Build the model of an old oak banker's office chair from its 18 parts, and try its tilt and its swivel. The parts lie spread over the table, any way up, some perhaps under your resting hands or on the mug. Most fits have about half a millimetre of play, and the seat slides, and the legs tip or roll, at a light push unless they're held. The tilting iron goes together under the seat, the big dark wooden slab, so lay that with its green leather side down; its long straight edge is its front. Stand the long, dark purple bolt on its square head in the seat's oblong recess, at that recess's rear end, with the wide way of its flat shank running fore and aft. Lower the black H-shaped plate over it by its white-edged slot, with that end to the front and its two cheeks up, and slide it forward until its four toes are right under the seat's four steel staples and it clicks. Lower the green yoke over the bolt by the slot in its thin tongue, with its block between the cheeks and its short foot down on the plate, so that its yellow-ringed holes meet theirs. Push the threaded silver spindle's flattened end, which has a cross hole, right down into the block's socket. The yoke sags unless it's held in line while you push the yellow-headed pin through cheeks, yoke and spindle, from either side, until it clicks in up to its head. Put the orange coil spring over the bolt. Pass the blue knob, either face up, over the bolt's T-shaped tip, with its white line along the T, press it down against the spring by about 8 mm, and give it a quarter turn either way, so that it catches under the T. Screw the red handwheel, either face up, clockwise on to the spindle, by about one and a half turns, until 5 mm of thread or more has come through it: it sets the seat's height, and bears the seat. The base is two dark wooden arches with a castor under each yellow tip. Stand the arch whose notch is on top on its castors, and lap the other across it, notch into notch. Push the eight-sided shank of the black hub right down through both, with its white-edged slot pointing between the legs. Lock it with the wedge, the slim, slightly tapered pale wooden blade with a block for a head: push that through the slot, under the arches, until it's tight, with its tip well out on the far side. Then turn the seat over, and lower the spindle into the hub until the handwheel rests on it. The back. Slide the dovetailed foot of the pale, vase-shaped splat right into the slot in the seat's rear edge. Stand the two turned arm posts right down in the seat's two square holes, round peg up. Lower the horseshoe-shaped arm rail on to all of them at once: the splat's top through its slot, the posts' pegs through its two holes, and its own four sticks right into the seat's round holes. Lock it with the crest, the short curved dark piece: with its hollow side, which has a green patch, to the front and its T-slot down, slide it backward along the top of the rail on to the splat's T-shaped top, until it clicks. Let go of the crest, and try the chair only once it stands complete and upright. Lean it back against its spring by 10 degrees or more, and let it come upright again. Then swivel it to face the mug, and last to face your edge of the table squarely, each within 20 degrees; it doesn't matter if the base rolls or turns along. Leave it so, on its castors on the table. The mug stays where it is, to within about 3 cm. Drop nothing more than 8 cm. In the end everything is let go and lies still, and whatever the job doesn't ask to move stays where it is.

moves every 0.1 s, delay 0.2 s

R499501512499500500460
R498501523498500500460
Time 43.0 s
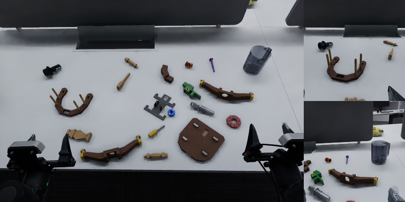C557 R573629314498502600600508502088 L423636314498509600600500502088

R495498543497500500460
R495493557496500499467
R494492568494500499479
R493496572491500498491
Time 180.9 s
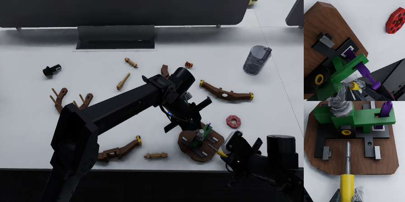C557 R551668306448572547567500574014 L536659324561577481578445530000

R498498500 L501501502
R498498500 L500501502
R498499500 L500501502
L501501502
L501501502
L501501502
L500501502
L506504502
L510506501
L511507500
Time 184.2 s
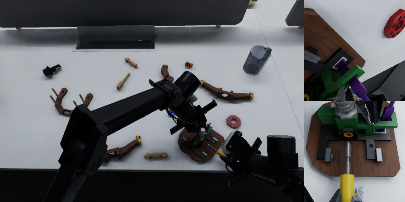C557 R550667306447571547567500575014 L541663325562576482577443529000

L498506500
L498506500
L498505500
L498505500
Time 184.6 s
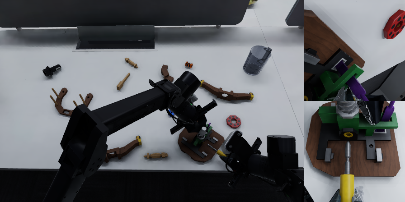C557 R550667306447571547567500575014 L541664325563576482577443529000

L498506500
L498506500
L498505500
L498506500
L498505500
L498505500
L498505500
R498500502 L498506500
R496501504 L498505500
R497501503 L498505500
R498501504500502499490 L498505500
R498502505 L498505500
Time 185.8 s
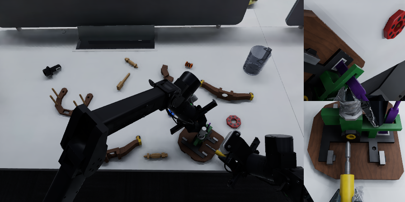C557 R549667306446571546566501576014 L541664325563576482577443529000

R499502504 L498505500
R501501503 L498505500
R502501502 L498505500
R502501501 L498505500
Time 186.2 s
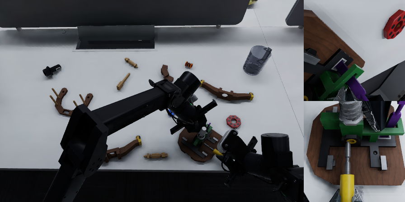C557 R548668307447571546566501575014 L541664325563576482577443529000

R502501501 L498504499
R503501501 L498504500
R503500501 L498504500
R502500501 L498504500
R502501501 L498504499
R502501501 L498504500
R502500501 L498504500
R502500501 L498504500
R502500501 L498504500
R503501501 L498504500
R503501502 L498504500
R502501501 L498504500
R502500501 L498504500
R502500502 L499503500
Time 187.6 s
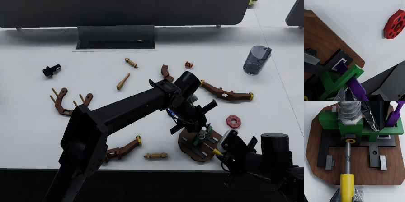C557 R548668307447571546566501575014 L541664325563576482577443529000

R502500501 L499503500
R502500501 L498503500
R502500502 L498503500
R502500501 L499503500
R502500501 L499503500
R502500501 L498503500
L498503500
L499503500
L499503500
L499503500
R501500501 L498503500
R501500501 L498503500
L499503500
L499503500
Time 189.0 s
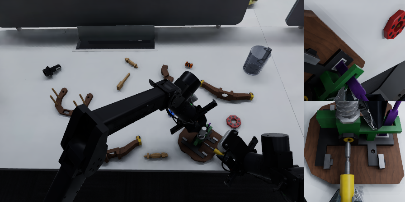C557 R549668307448571547567501574014 L541664325563576482577443529000

L498503500
L498503500
L499503500
L499503500
L498503500
L498503500
L499503500
L499503500
L498503500
L499503500
L499503500
R498500502 L498503500
R496500504 L499503500
R495499506 L499503500
R494499506 L498503500
R494500505 L498503500
R495499505 L499503500
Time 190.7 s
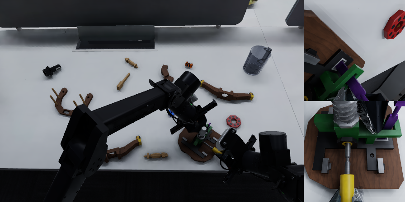C557 R547668308448572546566500575014 L541664325563576482577443529000

R497500503 L499503500
R499500502 L498503500
L499503500
L499503500
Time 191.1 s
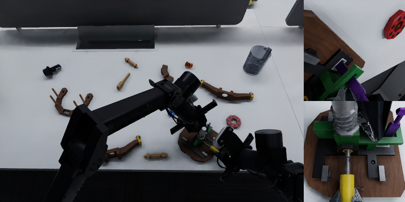C557 R546668310448571546567500575014 L541664325563576482577443529000

L498503500
L498503500
L498503500
L499503500
L499503500
L499503500
L499503500
L498503500
L499503500
R497499503 L499503500
R494500506 L499503500
R493500507500500501490 L498503500
R493500507 L498502499
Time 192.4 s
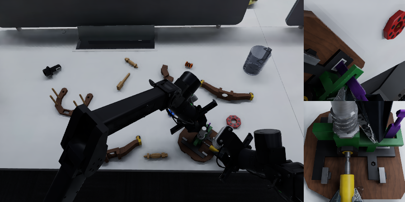C557 R545668310448571547567500574014 L541664325563576482577443528000

R493499507 L498502499
R493499507 L498502499
R496499505 L498501498
R496499505 L498502498
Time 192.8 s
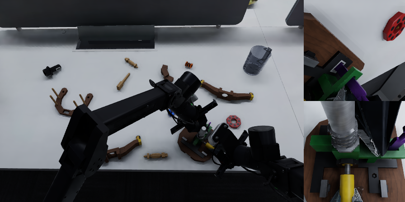C557 R542668313447571546567501575014 L541664325562576483577443528000

R495500505 L498501498
R496499506 L498501498
R495499506 L498501498
R494500506 L498501498
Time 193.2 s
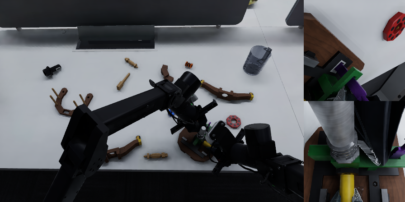C557 R541668314447571546567502574014 L541664325562576483577443528000

R495499505 L499501496
R497499503 L500501495
R498499502 L501501494
R498499502500499500514 L501501494
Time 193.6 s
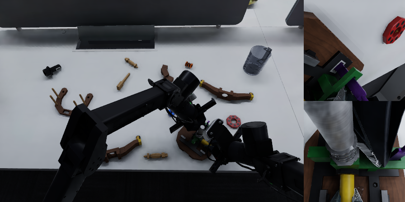C557 R540668315447571546567502574014 L541664327562577484577443529000

R498499502500499500514 L501501494
R498499501500499500511 L501501493
R499501498 L501501493
R499501498 L501501494
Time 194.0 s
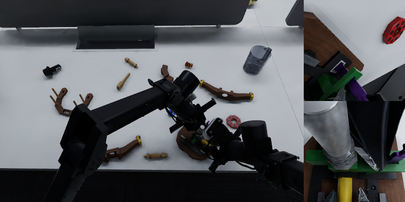C557 R539668316447571547567501574025 L541664327562577485577443529000

R499501498 L501501494
R499501498 L501501493
R499501498 L501501493
R499501498 L501501493
R499500498 L501501494
R499500498 L501501494
R499501498 L501501493
R499501498 L501501493
R499501498 L501501494
R499500498 L501501494
R499500498 L501501493
R499500498 L501501493
R499501497 L501501494
R499501497 L501501493
R499501497 L501501493
R499501497 L501501493
R499501497 L501501493
R500501498 L501501494
L501501494
L501501493
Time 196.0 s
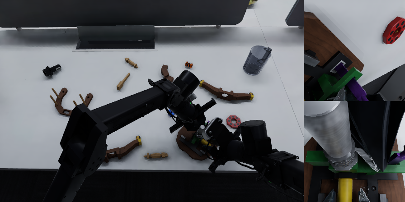C557 R539668316447571547567501574026 L541664327562577485577443529000

R503493494 L501501493
R508487490 L501501494
R511482488500499500513 L501501494
R512480487499499500513 L501501493
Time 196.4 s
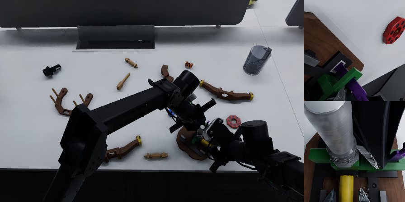C557 R540667315447571547567501574026 L541664327562577485577443529000

R507468493499498501508 L500494494
R503457499499497502500 L498488494
R499451518501496503500 L491480496
R498453534501496504500 L486473500
